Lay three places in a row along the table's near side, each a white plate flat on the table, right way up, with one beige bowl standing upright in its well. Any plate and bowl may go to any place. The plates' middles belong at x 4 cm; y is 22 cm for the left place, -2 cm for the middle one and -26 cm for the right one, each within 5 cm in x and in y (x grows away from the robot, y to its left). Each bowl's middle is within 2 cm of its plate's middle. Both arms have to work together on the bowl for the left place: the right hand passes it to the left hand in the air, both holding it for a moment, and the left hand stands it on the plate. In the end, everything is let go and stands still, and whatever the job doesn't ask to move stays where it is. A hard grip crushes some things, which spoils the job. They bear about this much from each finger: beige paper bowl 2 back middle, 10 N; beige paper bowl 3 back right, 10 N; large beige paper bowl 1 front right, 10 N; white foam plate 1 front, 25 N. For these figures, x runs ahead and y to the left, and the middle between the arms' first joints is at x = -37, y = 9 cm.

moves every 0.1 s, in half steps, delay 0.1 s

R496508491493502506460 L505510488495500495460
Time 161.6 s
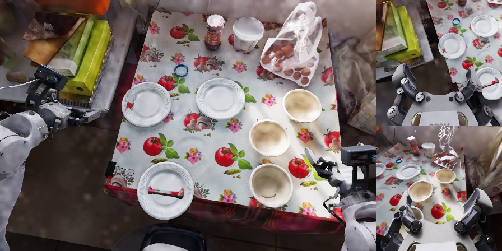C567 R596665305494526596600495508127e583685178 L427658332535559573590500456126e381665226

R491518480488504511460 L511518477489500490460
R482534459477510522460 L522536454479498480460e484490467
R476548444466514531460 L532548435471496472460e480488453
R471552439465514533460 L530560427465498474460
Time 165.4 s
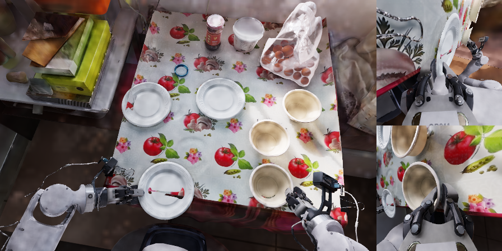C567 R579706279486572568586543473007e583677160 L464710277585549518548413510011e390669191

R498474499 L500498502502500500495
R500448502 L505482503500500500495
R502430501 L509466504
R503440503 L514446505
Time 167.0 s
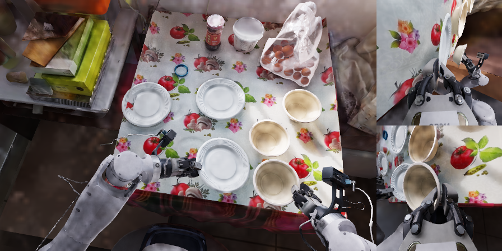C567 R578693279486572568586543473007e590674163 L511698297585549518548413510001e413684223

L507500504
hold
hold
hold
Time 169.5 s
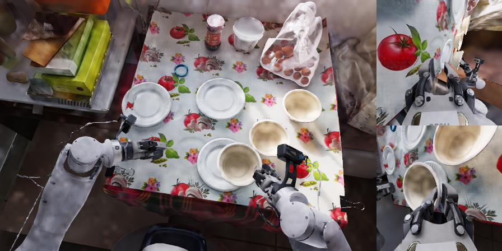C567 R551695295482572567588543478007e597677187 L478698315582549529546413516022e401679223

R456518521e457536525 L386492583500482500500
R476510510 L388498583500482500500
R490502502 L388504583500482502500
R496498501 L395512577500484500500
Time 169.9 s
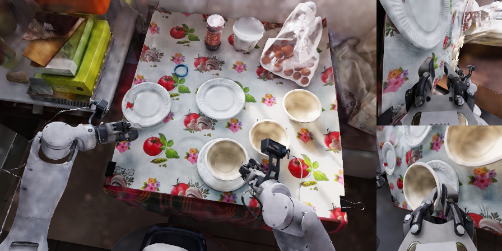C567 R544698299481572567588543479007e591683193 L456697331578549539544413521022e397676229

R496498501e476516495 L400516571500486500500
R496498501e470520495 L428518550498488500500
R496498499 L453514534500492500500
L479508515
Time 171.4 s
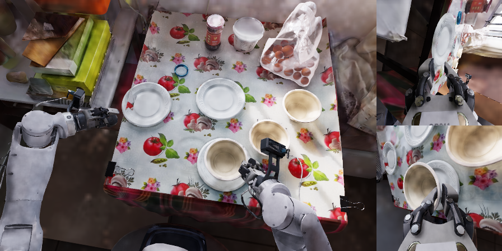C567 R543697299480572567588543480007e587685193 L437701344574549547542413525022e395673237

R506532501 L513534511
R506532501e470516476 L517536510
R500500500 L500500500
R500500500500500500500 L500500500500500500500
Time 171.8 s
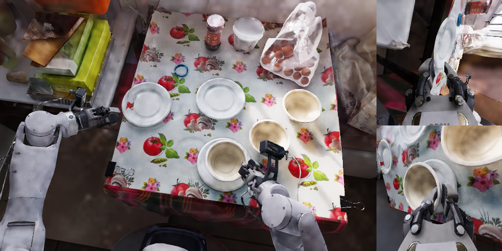C567 R544702299480572567588543480007e584687190 L438703346574548548542412523022e396673238

R503498505 L494508501
R504508499 L501510504
L504504501
L504504499
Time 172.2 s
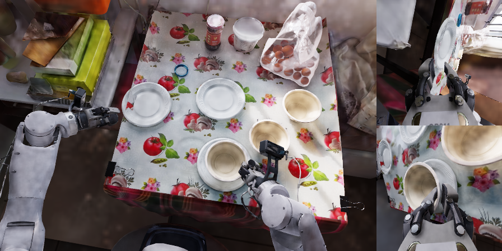C567 R544702299480571567588543481007e584687190 L437703346574548548542412523022e396673238

L504504499
L504504499
R502508500 L508502492498492500500
R504516499 L513500487498484500500
R504516499499500502509 L515498478498480499500
R502510500499500502509e480510495 L515494478500478498500
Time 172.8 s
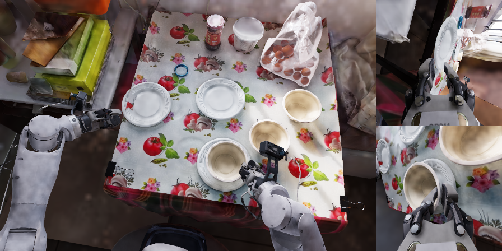C567 R545704299480571567588543481008e583687189 L439704345570549553540413527022e397675233

R502502500500502500506e479510497 L517494477500476500500
R498502499 L519494475498476499500
R507482496500500500515 L519492477500476498500
R519464495500500500515 L516496480500476500500
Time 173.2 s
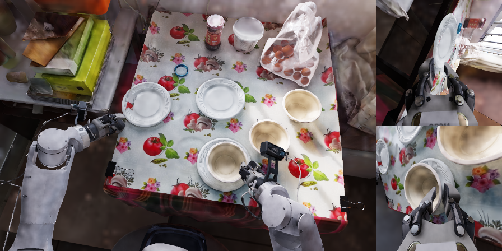C567 R545704299480572567588543480018e581688188 L443703341559549564534413535022e402680223

R536442495502500500509 L514512488500486498500
R544430494 L513528501
R539450501 L511534512
R529474508 L514528517
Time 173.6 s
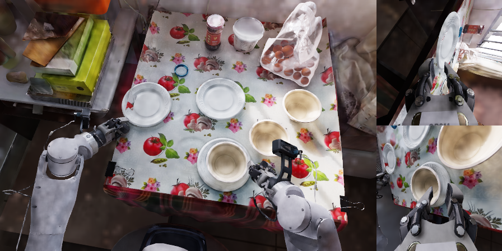C567 R551694297479572567588543480029e586686190 L445707339554549568531413538022e407682218

R556486526500504500494 L516512523
R591484546500508500494e540474531 L518504524
R616486563500512498500e548468538 L515504521498498500494
R623492567499510496500 L512502516498498500494
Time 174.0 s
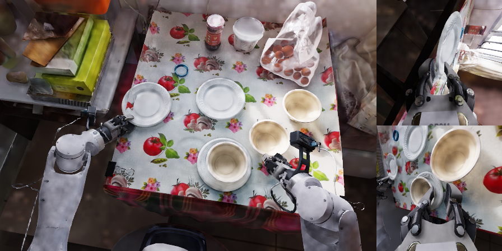C567 R564691303481571567587544478024e590683194 L449709343554549569530413538021e409683222

R610504564501510498500 L506502509500500500489
R600514556500510500500 L503498503500500500490
R559526533e519482512 L500498502500500500492
R531530517e516488496 L500498502502500500495
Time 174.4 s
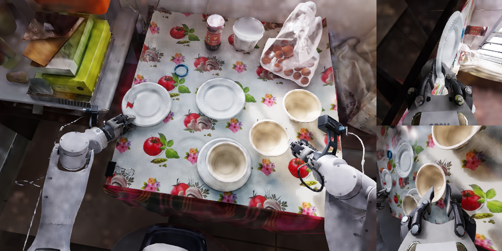C567 R584692315485571568586543473024e595680201 L450710345554549568530413539007e410683224

R509524502 L501482506502500500495
R501512498 L504468507500500500495
L506444507
L503432505500502502500
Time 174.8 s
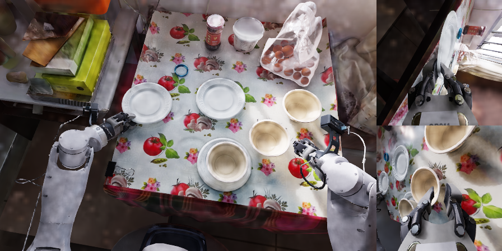C567 R586696316486572568586543472024e596678201 L451706345554549568530413539003e410682225

L503440489502516501500
L504452474504526499500
Re511490495 L502480456502538501500
Re513490495 L506494441502548501504
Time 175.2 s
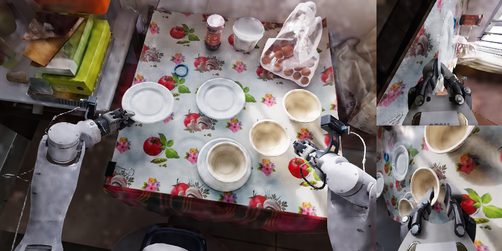C567 R586696316486572568586543473024e596678200 L453696341564549560535413534002e404680227

L505506435500552502500
L507508435500552502500
L505508435500552502500
L507508435500554502500
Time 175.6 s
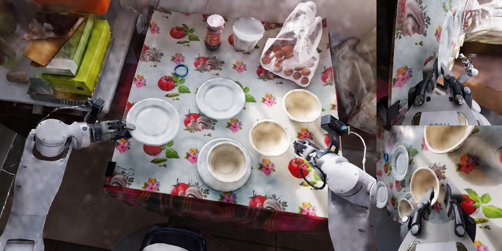C567 R587696316486572568586543473024e598677200 L456696327582548532545413517002e394674230

L506506441500552502500
L507504445500548500500e469464540
L503504462500532500500e468464530
L498508476499520504500
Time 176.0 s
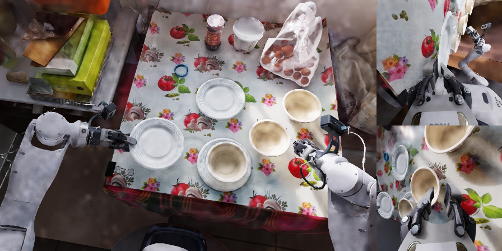C567 R586696316486572568586543473024e598677200 L458697315588548501548412500002e390669237

L501504487500510502500
hold
Le492492502
Le492492502
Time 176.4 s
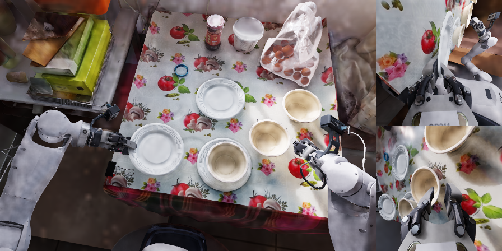C567 R586696316486572568586543473024e598677200 L458698313587549496549413497002e388667239

hold
hold
hold
R493512504
R485524508
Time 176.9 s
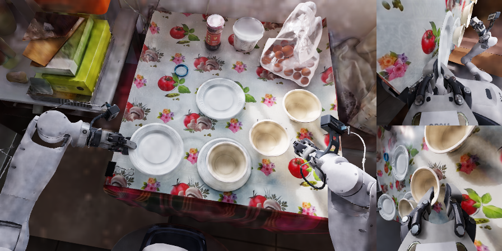C567 R586696316486572568586543473024e598677200 L458698313587549496549413497002e387666239

R479538507 Le479478507
R477542506 Le473470509
R481534505500500500494 L497520495
R486524503500500500494 L500532492
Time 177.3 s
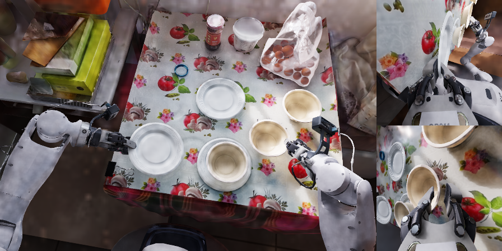C567 R583702318486572568586543472023e595679200 L458698313587549496549413496002e384663240

R494512501500500502488 L500542492
R496506501500500502489 L500544492e486486503
R498502500500500500491 L501534494498498499522e481478507
L496526493498500500522
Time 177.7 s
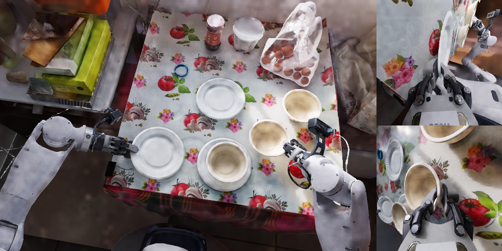C567 R582705318486571569586543473008e594680200 L458706312587549496549413496005e384664240

R496482501 L497514497498500500515
R494466501 L499504502
R477440508502496500500 L481494505
R460428512502492500500 L464488503e470466503
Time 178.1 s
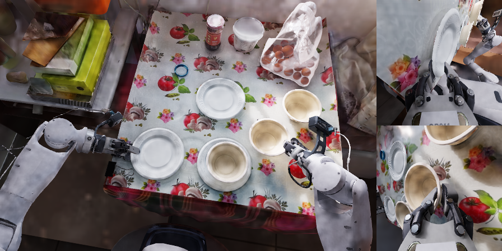C567 R580701318486572568586543472007e595679202 L457708311587549494549413496022e383662240

R438428517502492500500 L453472509e459454502
R427436520502492500500 L453464509503496503500
R403448523502490500500 L495454522511490510500
R390454529502490500500 L535450535519484518500
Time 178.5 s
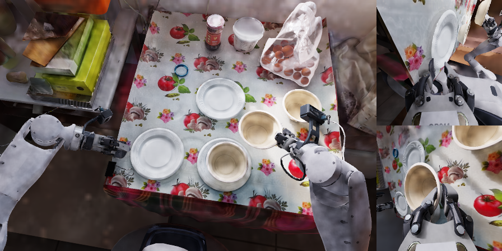C567 R568688321483572567587543476007e595677210 L450703313586551497551414496023e378656241

R381468527502488500500 L569448539526484521500
R383476526502488500500 L582452542528482524500
R390494522500490500500 L590452540528482524500
R398506522500490500500 L595452537528484524500
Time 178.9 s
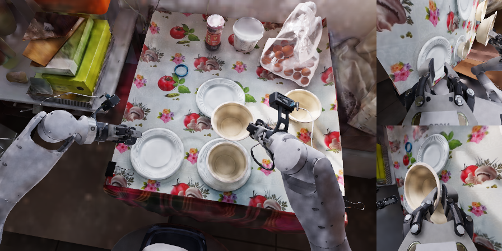C567 R546683326479572567589543482007e590677223 L463693322574565520567426490023e378655243

R406528521500492500500 L595454537526484524500
R414542519500492500500 L597454536526486524500
R439542511498494500500 L592458533526486524500
R463534507 L588462532526488524500
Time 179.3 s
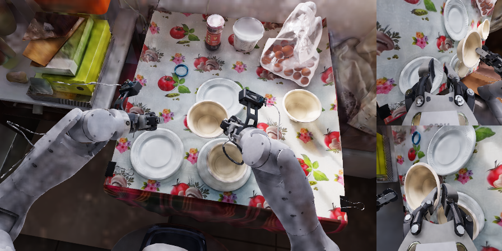C567 R528688330475571565589543487007e581679229 L480684332556571543582444488023e388657254

R484518504 L566476519519492518500
R492506500 L544490510511496512500
Re487508497 L515506504504498507500
Re487508497 L501510498
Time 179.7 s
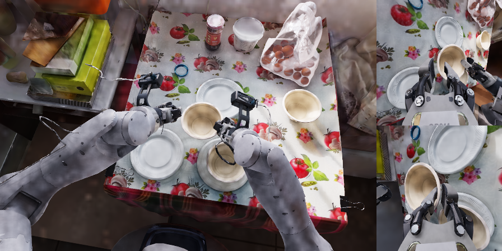C567 R525692331475572565590543487007e578680230 L493678337545570555588454487023e398656264

L493512498
L493512498
L493512498
L493512498
